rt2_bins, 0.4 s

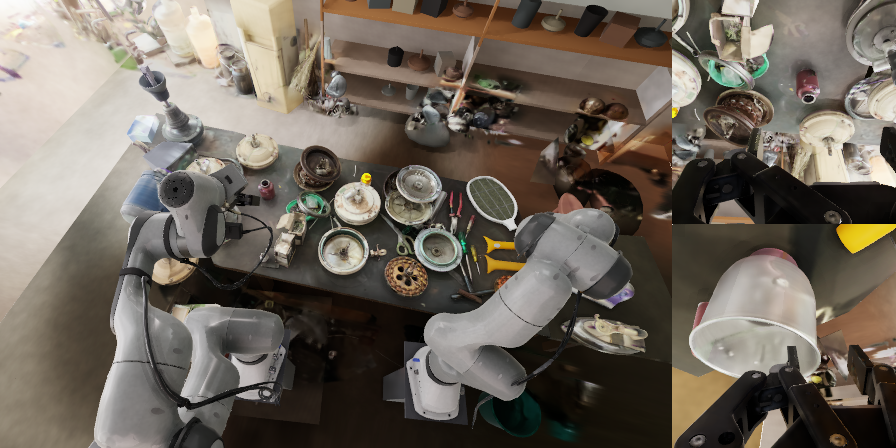R 520 -818 119, 38 -46 -80, 68 73 -10, 43. L 352 363 408, 51 0 -86, 0 100 0, 88. Camera -139 45 1180, 50 3 -87, 9 -100 2

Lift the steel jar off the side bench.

0 136 118 111 128 128 128 133 128 128 128 128 128 128 0
